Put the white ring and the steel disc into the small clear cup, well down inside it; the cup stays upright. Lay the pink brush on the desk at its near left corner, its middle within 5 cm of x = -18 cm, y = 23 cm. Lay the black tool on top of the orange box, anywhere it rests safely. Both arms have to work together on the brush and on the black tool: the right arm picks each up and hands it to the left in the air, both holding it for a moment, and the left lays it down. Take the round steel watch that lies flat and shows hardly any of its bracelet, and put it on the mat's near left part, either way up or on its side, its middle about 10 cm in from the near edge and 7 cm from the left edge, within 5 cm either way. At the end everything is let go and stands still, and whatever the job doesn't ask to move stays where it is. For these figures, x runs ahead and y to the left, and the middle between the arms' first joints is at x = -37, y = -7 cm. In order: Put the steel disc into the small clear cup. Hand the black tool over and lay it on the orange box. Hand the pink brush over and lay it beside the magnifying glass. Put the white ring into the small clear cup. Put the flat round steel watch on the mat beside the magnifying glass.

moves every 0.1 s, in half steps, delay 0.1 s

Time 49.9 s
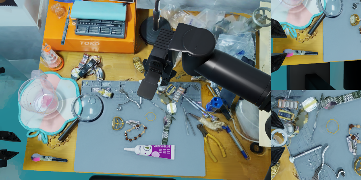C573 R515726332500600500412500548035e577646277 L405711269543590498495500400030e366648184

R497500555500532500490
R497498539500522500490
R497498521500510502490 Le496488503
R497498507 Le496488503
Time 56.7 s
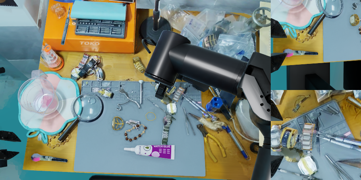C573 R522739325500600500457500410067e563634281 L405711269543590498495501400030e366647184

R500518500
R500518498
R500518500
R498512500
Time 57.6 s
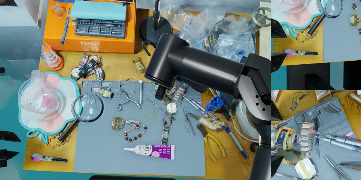C573 R522743325501600500457500410067e563636281 L405711269543590498495501400030e366647184

R500502500500500500460
R498502500500500500460
R498502500500500500460
R500500500500500500460
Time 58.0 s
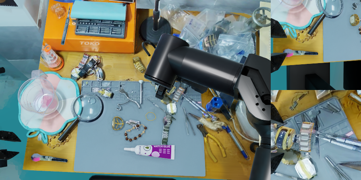C573 R522743325501600500457500410056e563636281 L405711269543590498495501400030e366647184

R500500500500500500460
R498490498
R498478498
R498454498
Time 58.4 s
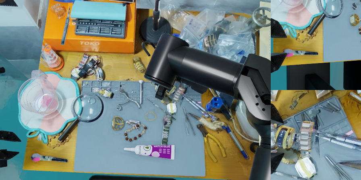C573 R521742324501600499457499410056e563635281 L405711269543590498495501400030e366647184

R496434501
R494424503502506502490
R497422505502512502490
R480438489504518499490e487460498
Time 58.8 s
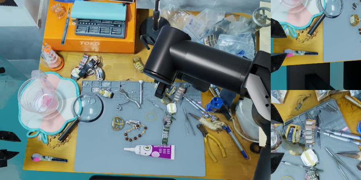C573 R520729323500600498454499411056e563629281 L405711269543590498495501400030e366647184

R459454475504522499490e476468500
R436476456504524497490
R420494439502528498490
R408504426500528500490
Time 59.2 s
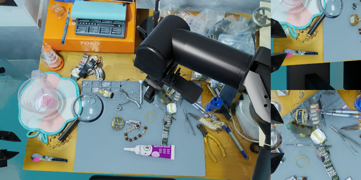C573 R507724312499600499438499422056e559625281 L405711269543590498495501400030e366647184

R414506425502528498490
R416504425501526496490
R416504423501526496490
R413506422502526498490e477526506
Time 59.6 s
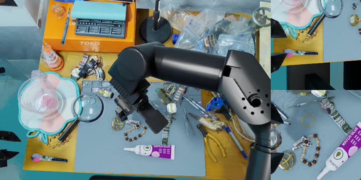C573 R487725297500600499422499438056e552624282 L405711269543590498495501400030e366647184

R413506420502526498490e479546508
R403508409496526503490
R401506409498524502490
R420520426500522500490e470598503
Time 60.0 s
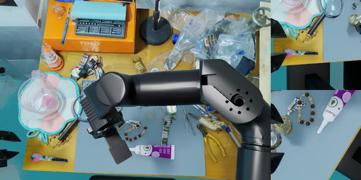C573 R469727282501600501410501456056e546635282 L405711269543590498495501400030e366647184

R436536436498518500490
R459554450492510503490
R470562456489504506490e499634468
R489550484
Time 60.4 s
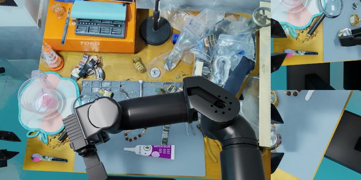C573 R461736275502600503407502463056e543658280 L405711269543590498495501400030e366647184

R493540483494502503490e499546484
R497526496e501516494
R503520504
R502510500
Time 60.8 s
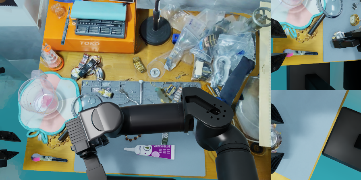C573 R460742273500600500407500463056e543668277 L405711269543590498495501400030e366647184

hold
hold
hold
R500500502500498500514
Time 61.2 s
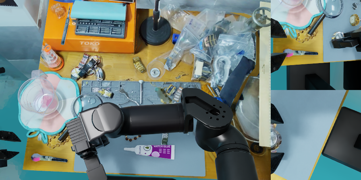C573 R460743272500600500407500463056e543668276 L405711269543590498495501400030e366647184

R500500502500500500514
R500500502500500500513
R500498502500500500506
hold
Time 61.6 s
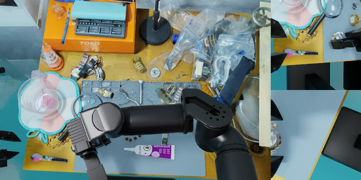C573 R460743272500600500407500463069e543669276 L405711269543590498495501400030e366647184

hold
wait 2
R500474500
R500450500
R519426507
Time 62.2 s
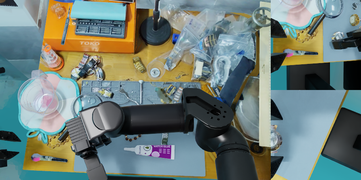C573 R460738272501600499407500463069e545666277 L405711269543590498495501400030e366647184

R542414511e547436524
R576432519e579428523
R602454527
R592476519
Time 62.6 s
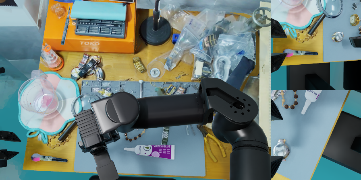C573 R475725275500600499407500463069e556657280 L405711269543590498495501400030e366647184

R565480511
R531488503e529464501
R509494503e507470505
R503498504
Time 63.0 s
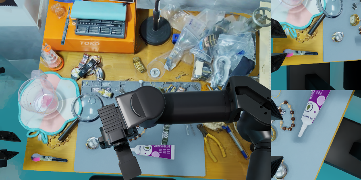C573 R483723277500600500407500463069e566653279 L405711269543590498495501400030e366647184

hold
hold
hold
hold
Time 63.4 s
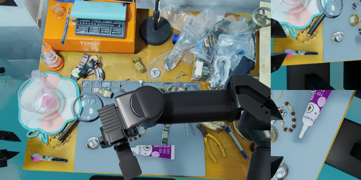C573 R483723277500600500407500463069e566652279 L405711269543590498495501400030e366647184

hold
hold
hold
hold
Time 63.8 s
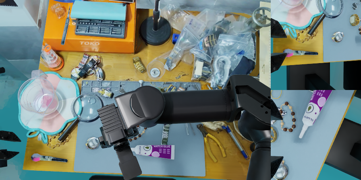C573 R483723277500600500407500463069e566652279 L405711269543590498495501400030e366647184

hold
hold
hold
hold
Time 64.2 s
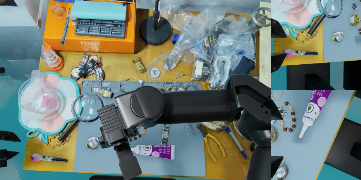C573 R483723277500600500407500463069e566652279 L405711269543590498495501400030e366647184

done
